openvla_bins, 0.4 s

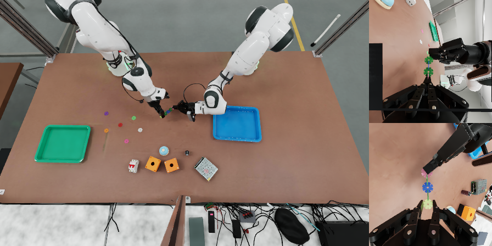R -153 -54 1010, 26 59 76, 59 53 -61, 31. L -70 -108 1036, -93 -6 37, -27 -58 -77, 2. Camera 1043, -1 -34 -94

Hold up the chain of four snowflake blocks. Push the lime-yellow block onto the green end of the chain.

130 126 129 128 128 128 1 128 128 128 128 128 128 0
